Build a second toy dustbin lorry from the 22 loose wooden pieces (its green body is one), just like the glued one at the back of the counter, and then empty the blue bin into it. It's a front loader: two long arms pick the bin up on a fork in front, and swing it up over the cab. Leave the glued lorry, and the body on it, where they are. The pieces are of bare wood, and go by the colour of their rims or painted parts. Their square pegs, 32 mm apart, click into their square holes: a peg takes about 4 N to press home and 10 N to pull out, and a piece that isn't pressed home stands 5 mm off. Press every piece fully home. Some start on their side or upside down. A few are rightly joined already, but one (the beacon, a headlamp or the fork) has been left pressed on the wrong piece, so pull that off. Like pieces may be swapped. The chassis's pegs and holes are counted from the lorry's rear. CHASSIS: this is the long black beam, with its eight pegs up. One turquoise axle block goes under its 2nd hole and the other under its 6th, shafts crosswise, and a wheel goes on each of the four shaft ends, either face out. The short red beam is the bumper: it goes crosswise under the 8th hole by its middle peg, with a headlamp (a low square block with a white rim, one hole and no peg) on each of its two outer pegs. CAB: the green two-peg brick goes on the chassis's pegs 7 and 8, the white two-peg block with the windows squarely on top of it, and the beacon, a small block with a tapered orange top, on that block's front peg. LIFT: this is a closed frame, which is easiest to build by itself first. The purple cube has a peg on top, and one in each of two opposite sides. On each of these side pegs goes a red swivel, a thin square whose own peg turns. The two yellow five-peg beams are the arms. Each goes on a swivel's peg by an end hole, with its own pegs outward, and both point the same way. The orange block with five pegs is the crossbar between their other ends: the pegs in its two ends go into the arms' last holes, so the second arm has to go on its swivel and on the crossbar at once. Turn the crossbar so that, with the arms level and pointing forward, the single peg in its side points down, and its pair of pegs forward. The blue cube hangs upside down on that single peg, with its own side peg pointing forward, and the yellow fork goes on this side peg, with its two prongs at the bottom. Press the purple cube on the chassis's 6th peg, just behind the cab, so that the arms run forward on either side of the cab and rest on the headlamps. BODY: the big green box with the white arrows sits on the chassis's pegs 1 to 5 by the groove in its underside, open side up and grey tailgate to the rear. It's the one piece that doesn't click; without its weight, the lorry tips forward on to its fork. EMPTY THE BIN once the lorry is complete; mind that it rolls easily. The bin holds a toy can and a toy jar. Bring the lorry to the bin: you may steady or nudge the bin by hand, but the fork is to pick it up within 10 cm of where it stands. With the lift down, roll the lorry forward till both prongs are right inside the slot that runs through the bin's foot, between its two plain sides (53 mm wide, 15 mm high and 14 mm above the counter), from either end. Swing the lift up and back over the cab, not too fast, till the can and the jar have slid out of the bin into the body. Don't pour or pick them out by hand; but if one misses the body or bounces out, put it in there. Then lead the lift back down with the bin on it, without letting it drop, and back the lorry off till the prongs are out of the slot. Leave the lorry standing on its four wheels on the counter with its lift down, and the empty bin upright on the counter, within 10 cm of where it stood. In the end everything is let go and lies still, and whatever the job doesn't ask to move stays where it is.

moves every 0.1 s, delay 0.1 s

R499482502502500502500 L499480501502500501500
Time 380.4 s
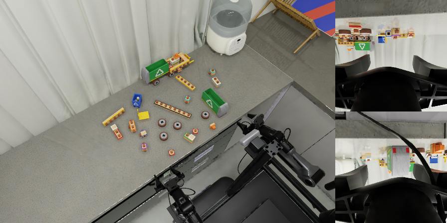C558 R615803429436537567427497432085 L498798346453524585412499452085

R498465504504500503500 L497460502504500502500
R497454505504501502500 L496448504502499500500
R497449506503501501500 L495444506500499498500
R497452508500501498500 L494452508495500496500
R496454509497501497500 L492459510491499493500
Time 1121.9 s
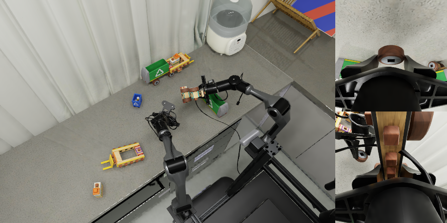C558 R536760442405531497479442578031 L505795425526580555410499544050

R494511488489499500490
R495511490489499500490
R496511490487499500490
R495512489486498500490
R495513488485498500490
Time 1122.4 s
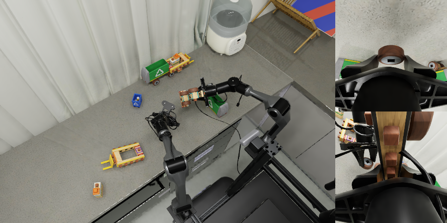C558 R535759438404528492479451585031 L505795425526580555410499544050

R495514490487498500490
R495515493490499499490
R496515496492499498490
R496515497493499498490
R496515497494499498490
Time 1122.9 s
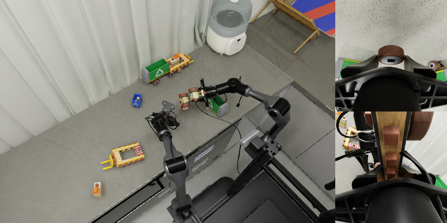C558 R535759436404527490479456587031 L505794425526580555410499544050

R496515497494499498490
R497513498496499498490
R498508498497499499490
R499503498
hold
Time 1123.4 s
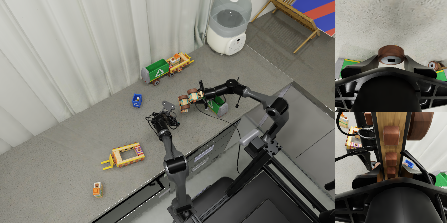C558 R534763436405528489478461589031 L505794425526580555410499544050

hold
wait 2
L502498490501501508490
L503495479503502515490
L505492475506503521490
L505489476508505523490
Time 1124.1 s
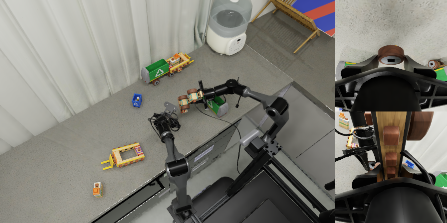C558 R534763436405528488478461589031 L508792419516580557413485546050

L505487480510506523490
L506486483511507523490
L506485486512508522490
L506484488513509522490
L507483490514510521490
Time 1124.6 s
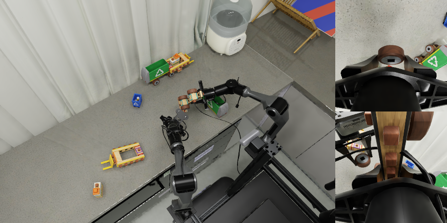C558 R534763436405528488478461589031 L512786412503575567425458551050

L508482491515510521490
L509481493516511520490
L510481495516512520490
L511480496517513519490
L513480497517514518490
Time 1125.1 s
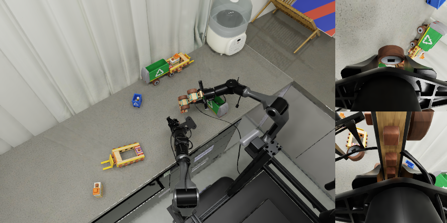C558 R534763436405528488478461589031 L517779407498561579445433550050

L514479498518514518490
L516479498518515518490
L517479499517515517490
L518479500516515516490
L516484501513513512490
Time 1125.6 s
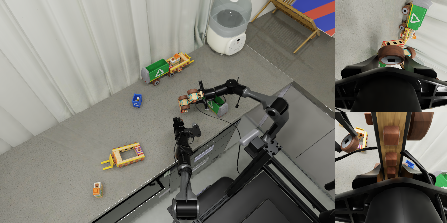C558 R534763436405528488478461589031 L521770404502542591467415541050

L514490502510511510490
L516488502511513511490
L519485501513515513490
L522481500514518514490
L524480500514519515490
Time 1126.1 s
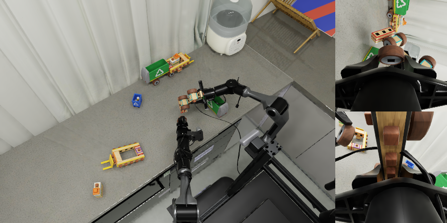C558 R534763436405528488478461589031 L526762404510528595486405529050

L525481501513520515490
L525484502512520514490
L524485504510520514490
L522484506509520514490
L520487511507520514490
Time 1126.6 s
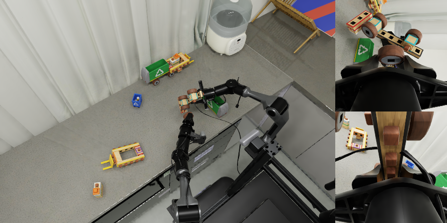C558 R534763436405528488478461589031 L534751404530514594512401510050

L518491514505520514490
L513498515502516511490
L507503515499511507490
L503507515498507504490
L500507515497505503490
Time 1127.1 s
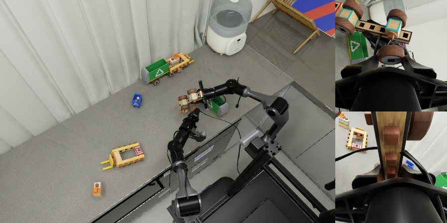C558 R534763436405528488478461589031 L540746407548513587529404498050

L498507515497504503490
L497506515498504502490
L496507514497502501490
L496508511497500499490
L495508509497499498490
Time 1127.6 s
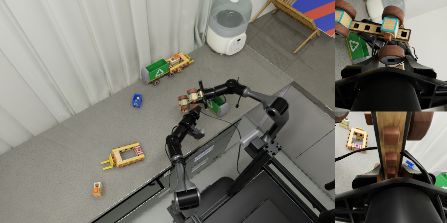C558 R534763436405528488478461589031 L541745410554516583535407495050

L494508509497498497490
L494508509497498497490
L493508509497497497490
L494506507498497498490
L496502504499498498490
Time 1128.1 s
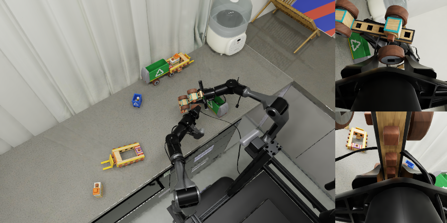C558 R534763436405528488478461589031 L541747411554517582534406497050

L496501503
L497501502
L498500501
hold
hold
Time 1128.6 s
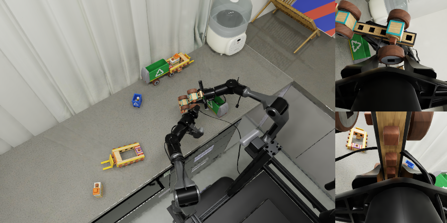C558 R534763436405528488478461589031 L540748412553516583533406498050

hold
L500498503
L500497506
L500496508499500501490
L500496507
L500497506
L501498506
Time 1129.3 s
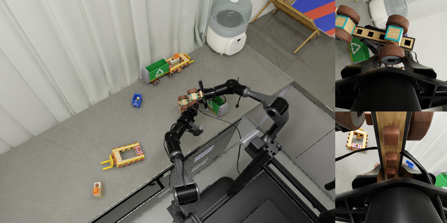C558 R534763436405528488478461589031 L539746415552516584533405498050

L501498506
L501499503
L502499501
L502500500
L502500499
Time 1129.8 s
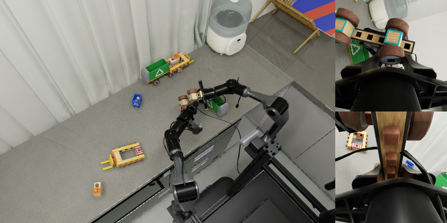C558 R534763436405528488478461589031 L539746417552517584533405499050

L502500499
L502500499
L502499499
L502499500
hold
hold
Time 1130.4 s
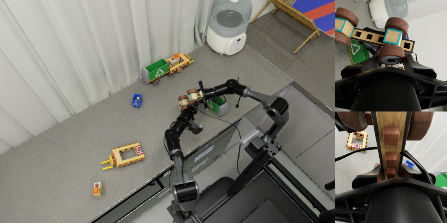C558 R534763436405528488478461589031 L539745416553517583534406498050

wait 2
L501502501
L501504502
L502505503
L502506503
L502506503
L501507503
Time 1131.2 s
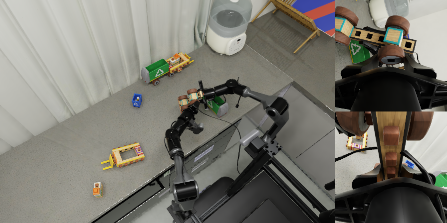C558 R534763436405528488478461589031 L540746417553518583535406498050

L502508503
L503509503
L502509502
L502509501
L502509502504498499490
